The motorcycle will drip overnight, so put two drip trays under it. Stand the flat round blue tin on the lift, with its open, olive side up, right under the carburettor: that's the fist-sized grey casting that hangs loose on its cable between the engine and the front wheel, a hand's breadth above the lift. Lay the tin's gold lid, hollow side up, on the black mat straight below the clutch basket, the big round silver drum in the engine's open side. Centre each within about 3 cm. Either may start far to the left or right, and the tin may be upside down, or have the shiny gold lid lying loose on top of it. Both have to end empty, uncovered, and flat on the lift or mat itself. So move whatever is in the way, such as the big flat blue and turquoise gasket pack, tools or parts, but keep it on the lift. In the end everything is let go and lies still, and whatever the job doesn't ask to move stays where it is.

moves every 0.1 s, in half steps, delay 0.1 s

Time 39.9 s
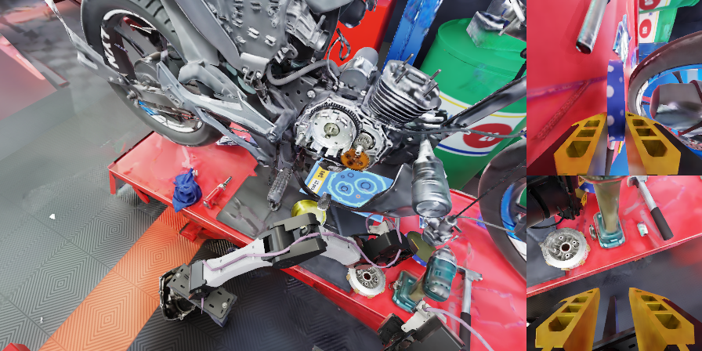C551 R584680272542582540569500427036 L620696332588538527537408511017

hold
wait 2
L505510504
L510518510
L507526508498500508514
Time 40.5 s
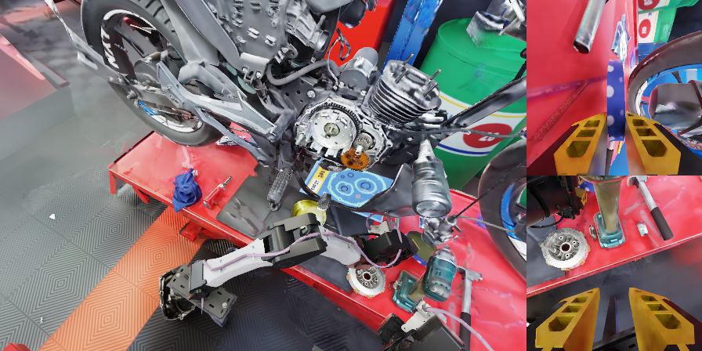C551 R584680272542582540569500427036 L621695332589538527536407511017

L496534505495500516507
L484542500491500533513
L477550496486500549500
L473556497482498555509
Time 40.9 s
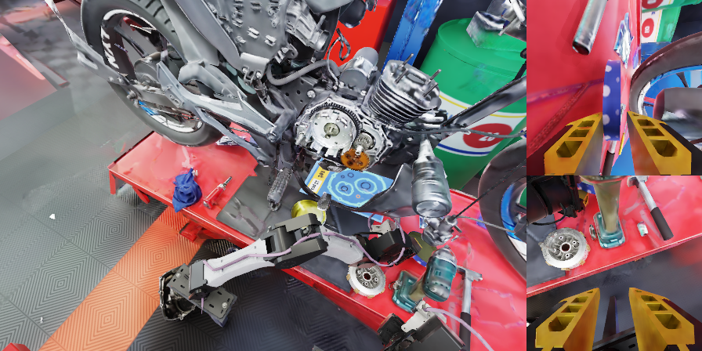C551 R584680272542582540569500427036 L622697332587542526540409512028

L469566497482498558505
L461578496482498554506
L459584495483498548500
L453564494490496531500
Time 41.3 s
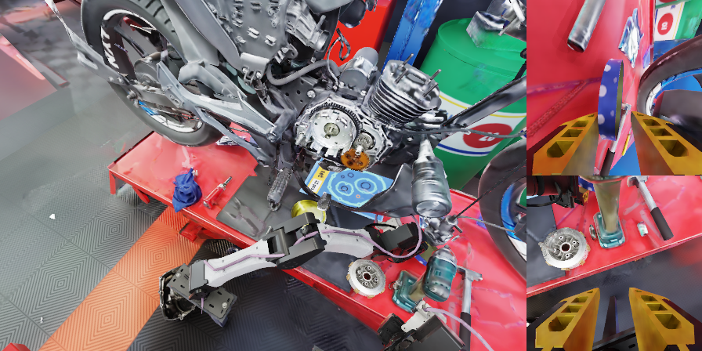C551 R584680272542582540569500427036 L623696332579556523554417516037

L452536492493496513500
L448510492497494499500
L451470495501492486500
L452434499504488475500
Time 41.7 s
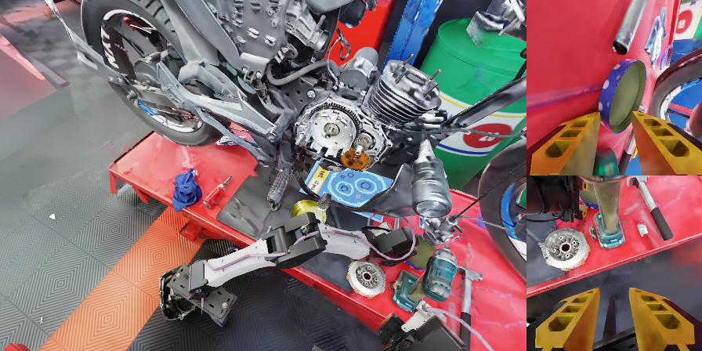C551 R584679272542581540569500427036 L616704331575562522560422517037

L455412504508484466500
L448394501511480462500
L442382498511478462500
L446404493508482473500
